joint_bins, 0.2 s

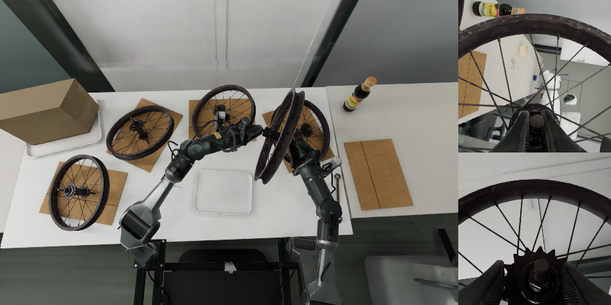R joints -10 51 -46 85 29 17, 306 -243 418, 95 31 -3, -8 16 -98, 44. L joints -38 103 -108 -56 37 -43, 356 -123 428, 36 -90 -23, 17 -18 97, 9. Camera 0 -10 1193, 34 -2 -94, -3 -100 1

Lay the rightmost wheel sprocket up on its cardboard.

127 128 128 129 129 126 0 128 128 127 128 129 128 0
